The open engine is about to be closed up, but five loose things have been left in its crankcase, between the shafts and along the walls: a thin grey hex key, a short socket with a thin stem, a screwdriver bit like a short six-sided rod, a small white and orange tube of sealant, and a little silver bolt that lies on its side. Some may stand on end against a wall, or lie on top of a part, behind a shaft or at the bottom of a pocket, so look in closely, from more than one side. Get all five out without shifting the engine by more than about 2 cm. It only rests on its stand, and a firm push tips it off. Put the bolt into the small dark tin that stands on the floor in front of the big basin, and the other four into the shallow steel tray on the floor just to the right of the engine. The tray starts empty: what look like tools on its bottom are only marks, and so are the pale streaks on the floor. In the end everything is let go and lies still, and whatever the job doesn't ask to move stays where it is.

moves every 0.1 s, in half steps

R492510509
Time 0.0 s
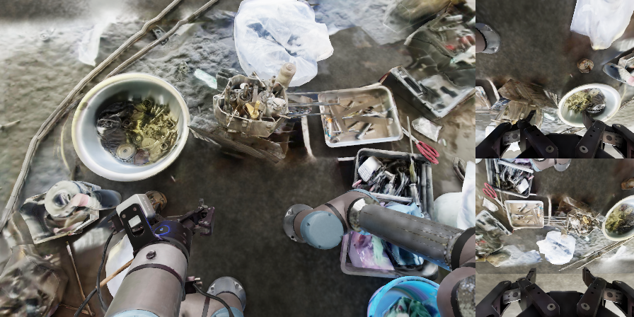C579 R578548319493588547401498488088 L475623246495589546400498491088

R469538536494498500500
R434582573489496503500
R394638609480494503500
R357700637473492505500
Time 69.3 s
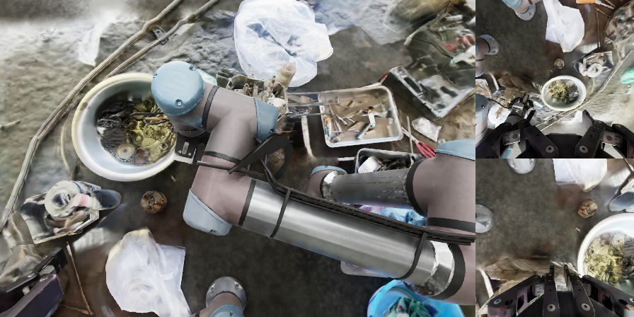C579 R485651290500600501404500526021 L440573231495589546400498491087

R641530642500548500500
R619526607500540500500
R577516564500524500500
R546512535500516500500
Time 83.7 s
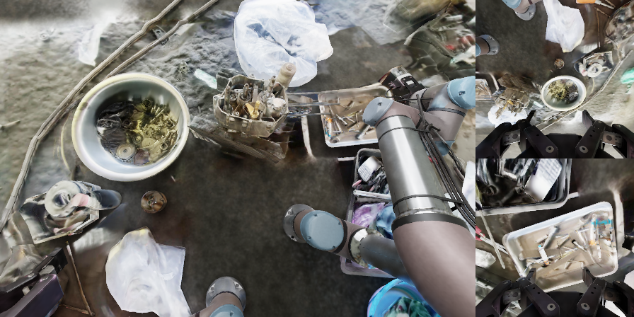C579 R648685329506596526402500521088 L440573231495589546400498491087

done
